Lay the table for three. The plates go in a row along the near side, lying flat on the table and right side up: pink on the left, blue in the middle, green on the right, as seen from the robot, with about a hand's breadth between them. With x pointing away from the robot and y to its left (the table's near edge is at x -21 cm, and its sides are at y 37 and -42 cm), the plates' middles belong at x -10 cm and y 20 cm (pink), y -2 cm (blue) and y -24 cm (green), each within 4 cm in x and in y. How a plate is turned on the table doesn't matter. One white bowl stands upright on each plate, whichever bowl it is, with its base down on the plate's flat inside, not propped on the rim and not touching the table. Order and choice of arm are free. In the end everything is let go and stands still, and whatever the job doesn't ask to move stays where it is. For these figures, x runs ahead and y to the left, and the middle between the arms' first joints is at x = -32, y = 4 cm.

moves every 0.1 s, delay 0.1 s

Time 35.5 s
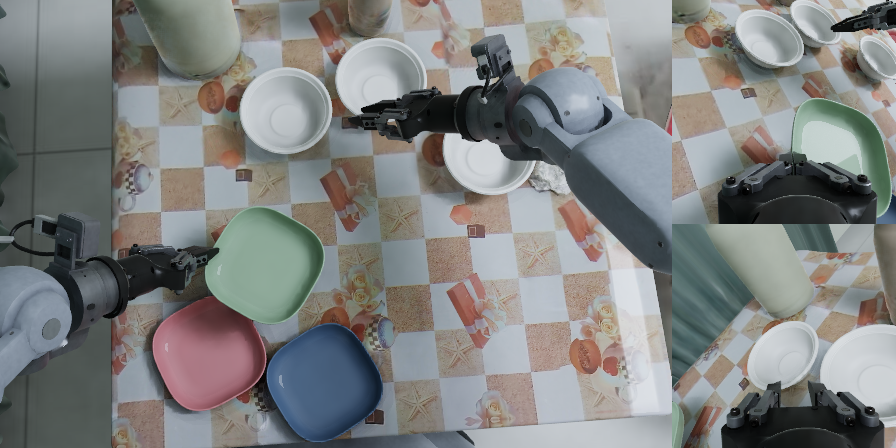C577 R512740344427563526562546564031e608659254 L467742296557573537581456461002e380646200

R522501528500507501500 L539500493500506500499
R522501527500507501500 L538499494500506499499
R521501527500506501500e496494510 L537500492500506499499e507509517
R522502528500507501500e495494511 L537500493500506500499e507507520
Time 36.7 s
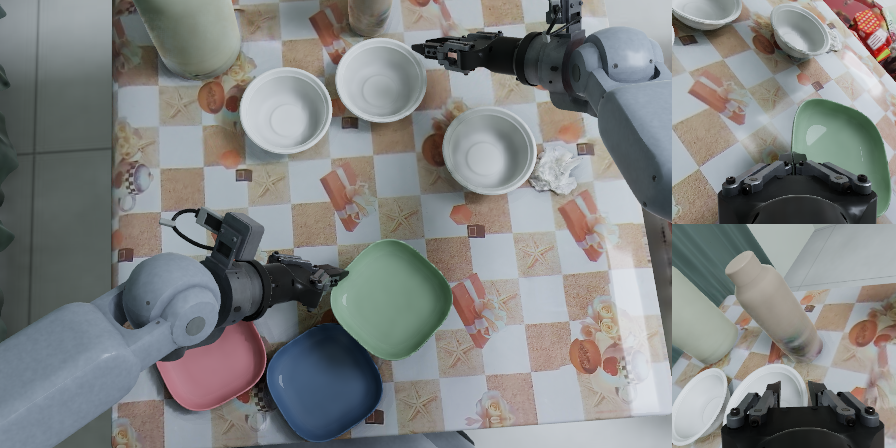C577 R534746372432560542573548549031e598657265 L511744288564573522569457442002e394661219

R503503501 L535503493500506500499e515505527
L535503494500506500499
L535504492500505500499
L535504493500505500499e520505525
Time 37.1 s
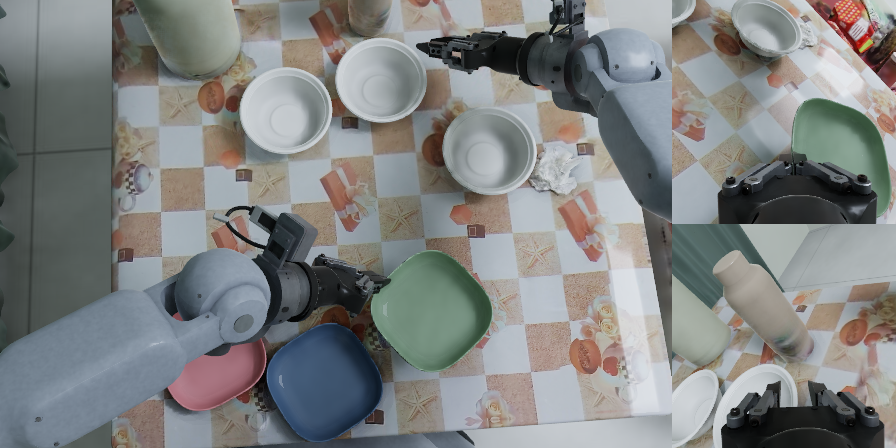C577 R535747373432561542573548548031e596657265 L525746286566574517565457437002e401665228

L534504492499506500499e519501529
L533504495500506500499
L534505494500506500499
L534506492500506501499e524502525
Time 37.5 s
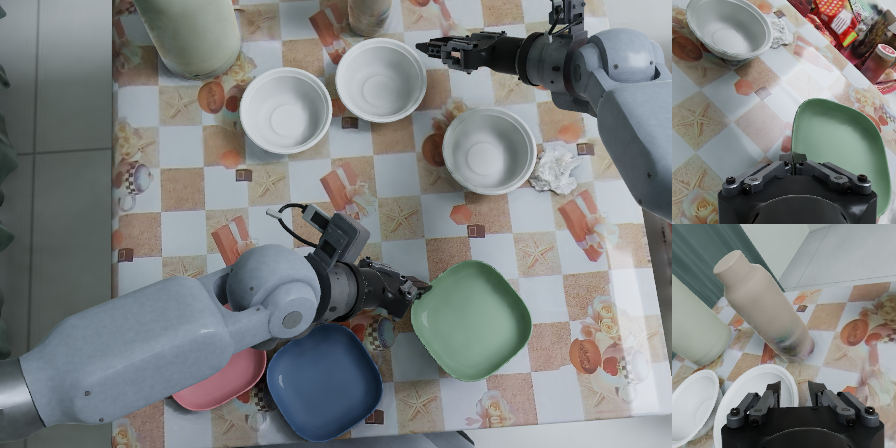C577 R535747373432561542573548548031e596657265 L539747283567573511560456433002e410667238

L534506493500506500499e525498529
L534507494501506500499
L532508493500506500499
L530510493499505500499e527498521
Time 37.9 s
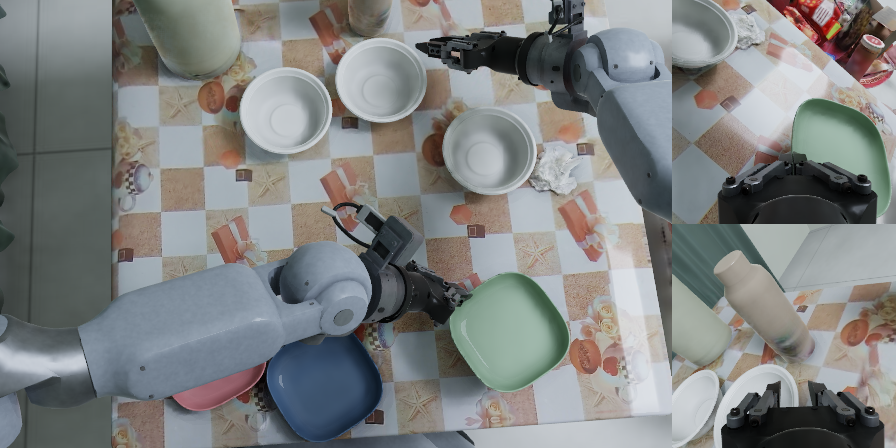C577 R535747373432561542573548548031e596657265 L554750280568573506554456428002e421667246

L524512496500503501499e524495522
L519512497501503501499
L516510496
L512507497500502500499
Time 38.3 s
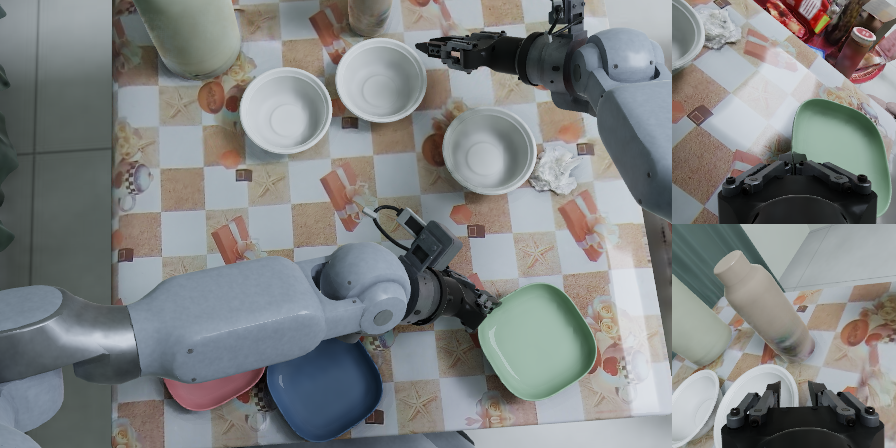C577 R535747373432561542573548548031e596657265 L562754279567574504551457426002e429667253

L508507497e510493513
L504508498e507491514
L501508500
L502508498
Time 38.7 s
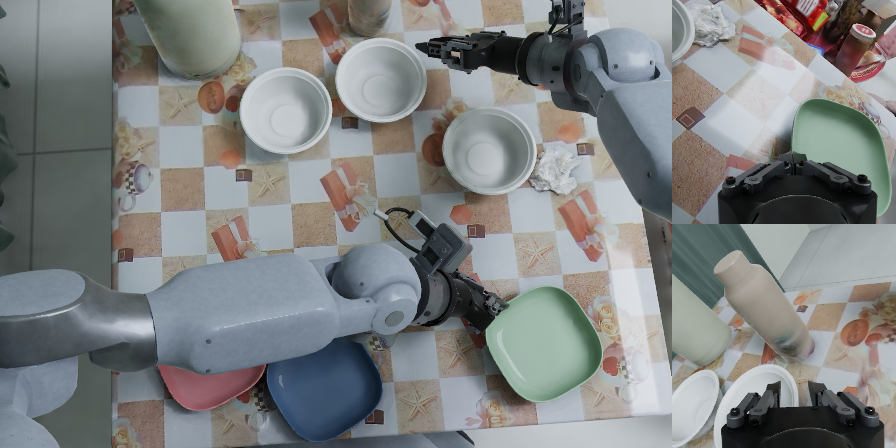C577 R535747373432561542573548548031e596657265 L564757279567574503551457426002e433666256

L504507497
L503507497e506497506
L503505497e506495507
L501502499
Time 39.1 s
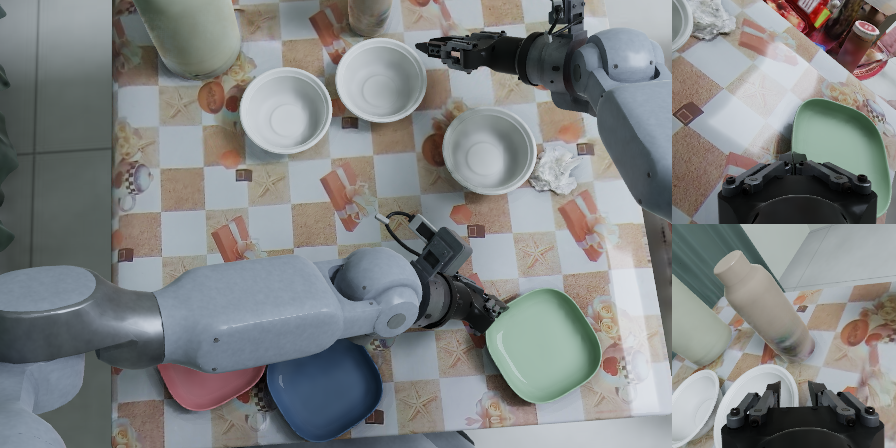C577 R535747373432561542573548548031e596657265 L565760278567574503551457426002e434665257

hold
L502499498
L502499499
L502499499
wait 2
L502499499
hold
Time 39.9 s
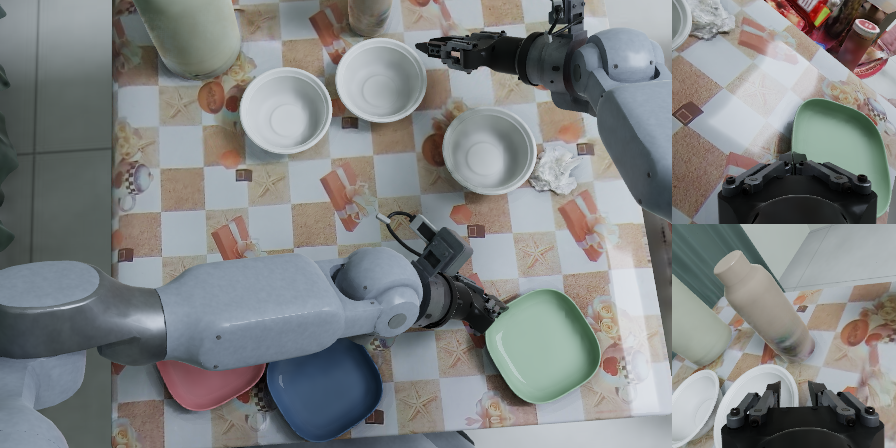C577 R535747373432561542573548548031e596657265 L565760278567574503550457425002e434665258

hold
hold
hold
L500500500500501500517
L500500500500501500517
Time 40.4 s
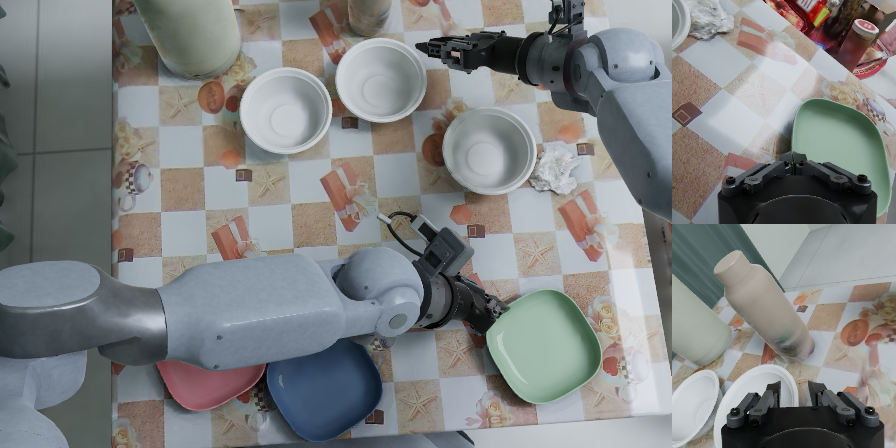C577 R535747373432561542573548548031e596657265 L565760278568573502550456425004e435665258

L499501500500500500513
hold
hold
hold
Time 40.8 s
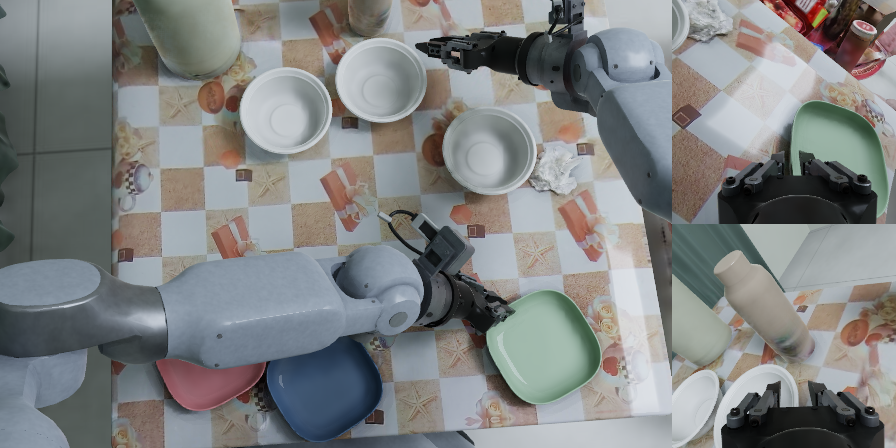C577 R535747373432561542573548548031e596657265 L565760278568573502550456425017e434664258

hold
L497492503
L494482507
L489472509
L485469507501501498500
L478476503502503497500e472480507
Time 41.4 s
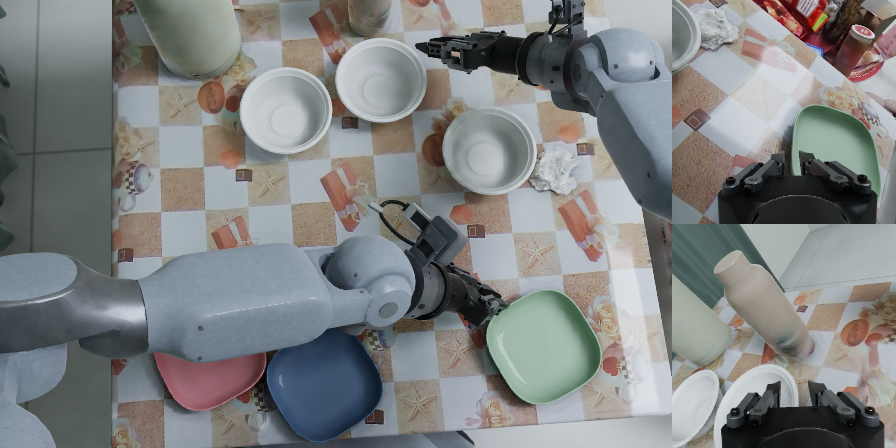C577 R535747373432561542573548548031e596657265 L560752281568573502549456425017e428660259

L472482500502503497500e470478505
L467489498501503498506
L468492496501503498506
L468494497502503498507
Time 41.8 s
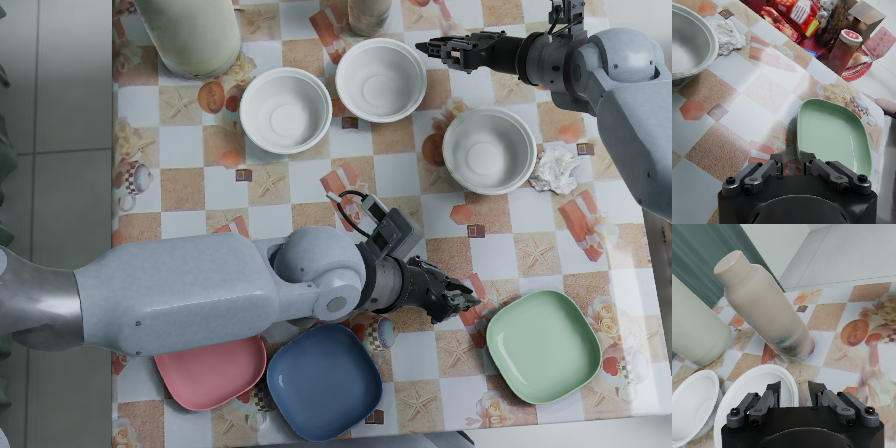C577 R535747373432561542573548548031e596657265 L548746280571570501545456422022e415653259

L467494495501503497500
L466496496501502497500
L466498497501502498500
L467498495501503498505
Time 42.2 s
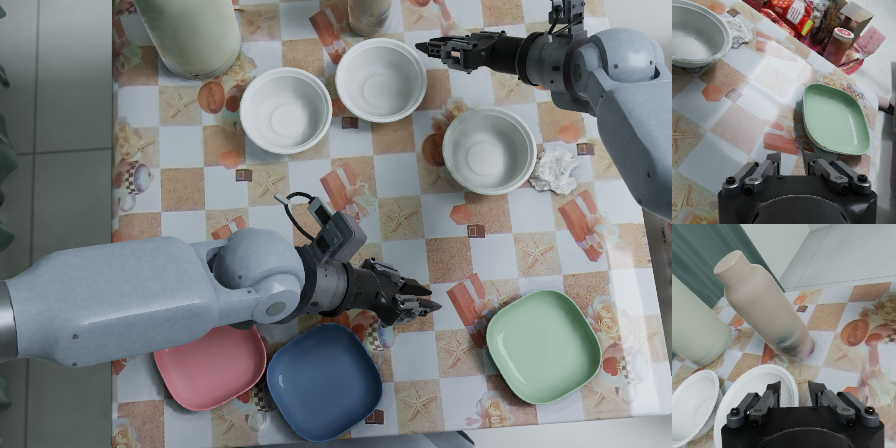C577 R535747373432561542573548548031e596657265 L534745278574567499540455420025e404647254

L467498497502502497505
L466500496501502497505
L466501495501503498500
L467501498502502498500e480493481
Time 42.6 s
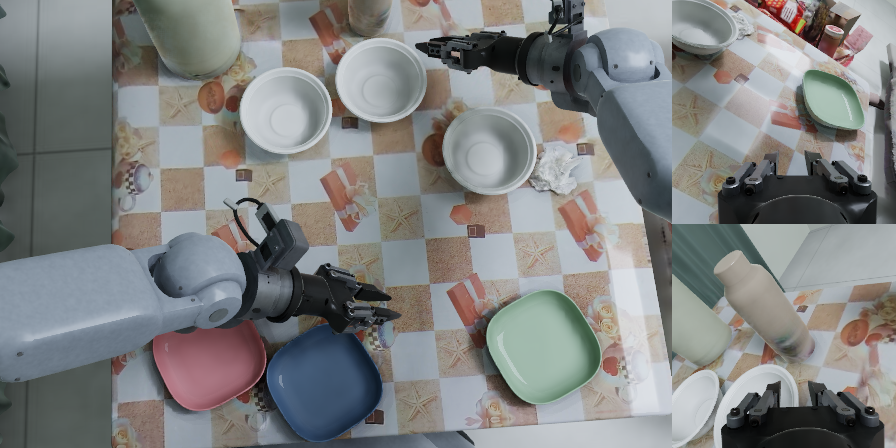C577 R535747373432561542573548548031e596657265 L520745276577564497534455417031e395642249

L466502498501502498500e481494480
L468504497500501498500
L472505500501501498500
L479505499
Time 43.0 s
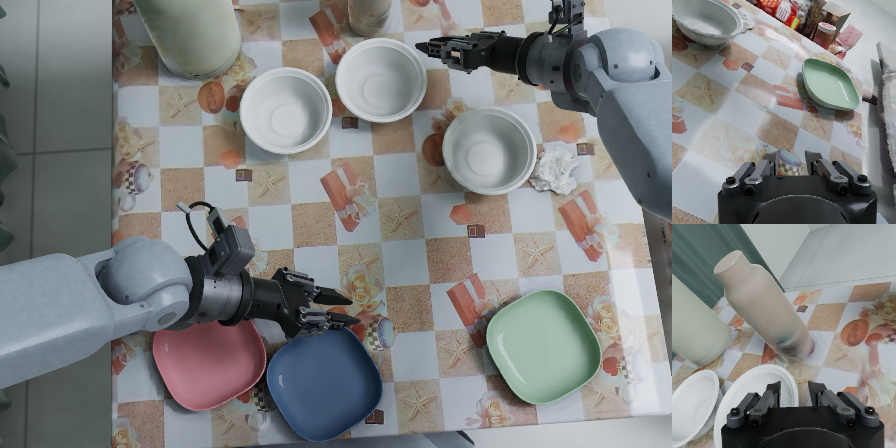C577 R535747373432561542573548548031e596657265 L508745275579561496530456416031e389639243

L482508499501501500500
L486507499
L488507498500500499500
L490505499
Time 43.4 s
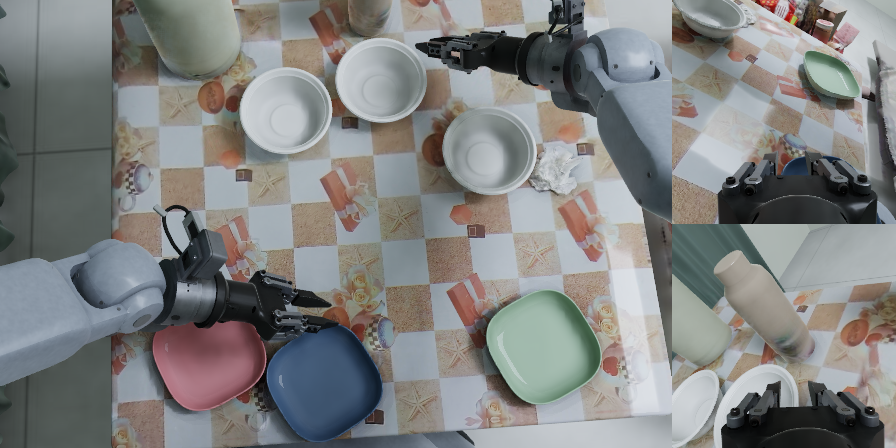C577 R535747373432561542573548548031e596657265 L502747274580560496528456415031e387638241

L491505499
L494506500
L497507499
L497508499
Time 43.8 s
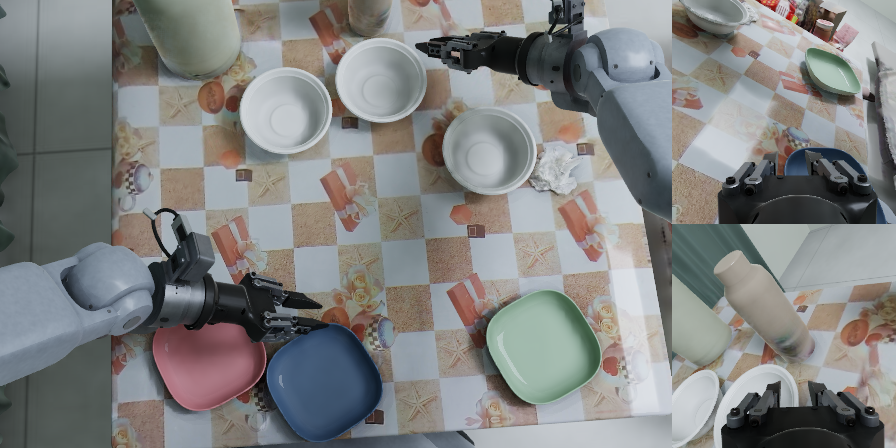C577 R535747373432561542573548548031e596657265 L499750274580560496529456415031e386639240

L498506499500501500500
L498504500
hold
hold
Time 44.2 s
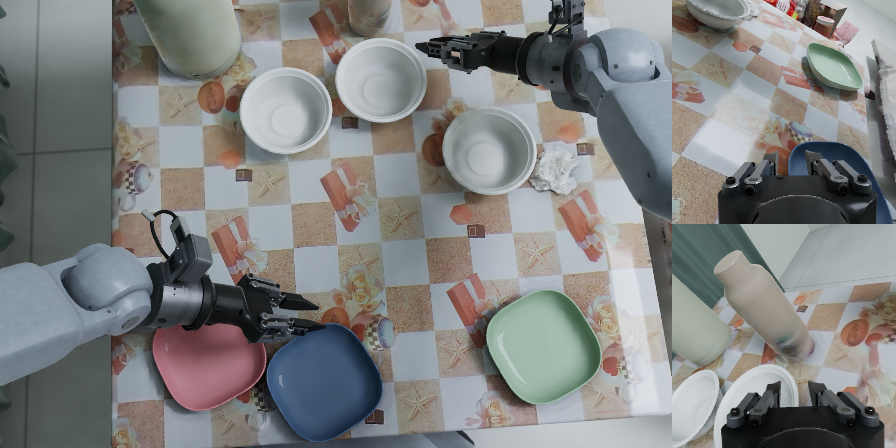C577 R535747373432561542573548548031e596657266 L499751274580560496528456415031e387640240

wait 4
R495508499 L501509496
R490517497 L502517492
R490519495 L501520490
R494519494 L501518493
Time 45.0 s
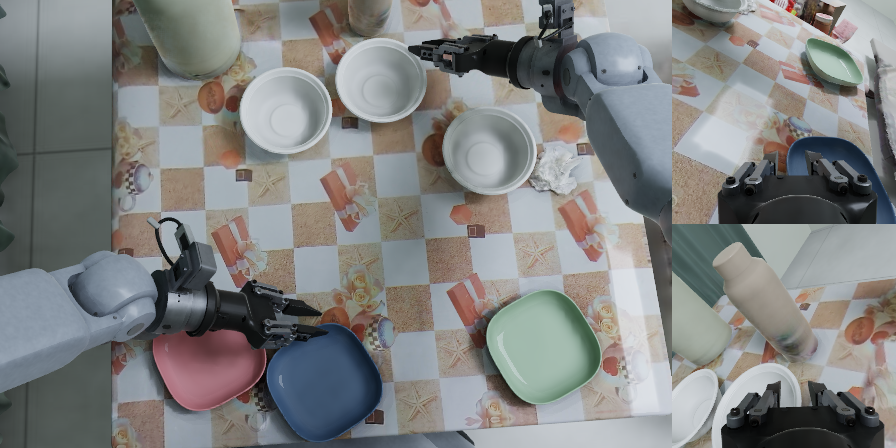C577 R531751372432560542573548549031e592659266 L500756271580560495528456415031e389642240

R499513496499500499494 L500511497500500500494
R499508496499500500494 L500506499500500500494
R501503498500500500470 L499503501500499500470
R501502499500500500473 L500501500500500500473
